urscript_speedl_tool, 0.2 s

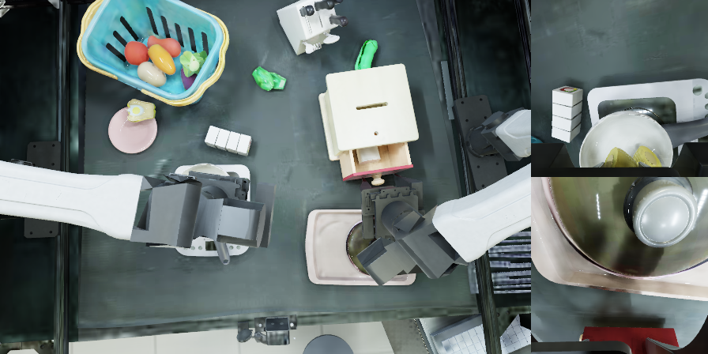R 227 679 81, 1 93 35, -99 5 -11, 62. L -116 618 52, 15 96 22, -11 24 -96, 35. Camera 721, -1 99 13, 100 1 0

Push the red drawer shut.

speedl(in_tool([-0.127, 0.002, 0.040, -0.01, 0.02, -0.01]), a=5) # right
rq_move(44) # right
speedl(in_tool([0.003, 0.004, 0.054, 0.01, 0.02, -0.01]), a=5) # left
rq_move(255) # left
